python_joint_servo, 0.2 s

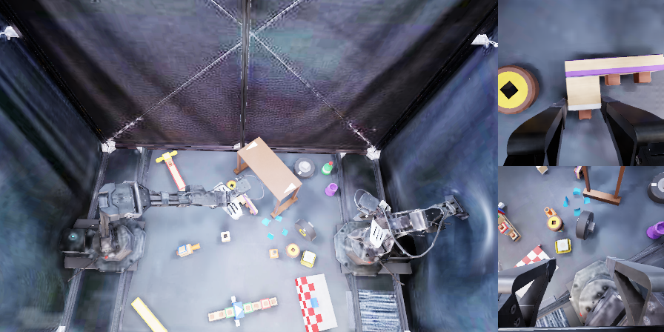R joints 22 -72 43 -17 92 49, 24 -364 254, 12 52 -85, 86 -48 -17, 61. L joints 19 20 20 19 24 -33, 176 15 25, 26 -40 -88, -82 -57 1, 31. Camera -228 6 1245, 42 -3 -91, 1 -100 3
right.servo_j([0.379, -1.260, 0.744, -0.301, 1.602, 0.863])
right.gripper.move(0.061)
left.servo_j([0.326, 0.342, 0.345, 0.325, 0.413, -0.570])
left.gripper.move(0.031)

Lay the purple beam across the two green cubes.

left.servo_j([0.294, 0.262, 0.301, 0.154, 0.563, -0.560])
left.gripper.move(0.017)
